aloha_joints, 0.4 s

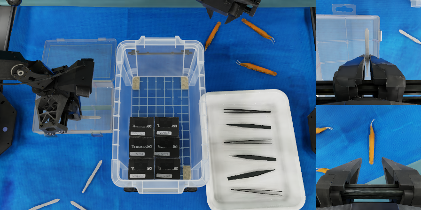R joints -47 23 1 12 71 -115, 290 -145 84, -17 9 -98, 46 89 0, 36. L joints 19 -14 56 -32 37 39, 27 195 70, -21 -35 -91, -97 -3 23, 6. Camera -163 -2 766, 30 2 -95, 2 -100 -1
[0.339, -0.245, 0.977, -0.550, 0.638, 0.678, 0.09, -0.828, 0.398, 0.015, 0.212, 1.241, -2.007, 0.51]

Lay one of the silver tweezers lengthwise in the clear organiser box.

[0.327, -0.135, 1.031, -0.706, 0.490, 0.837, 0.00, -0.828, 0.398, 0.015, 0.212, 1.241, -2.007, 0.50]
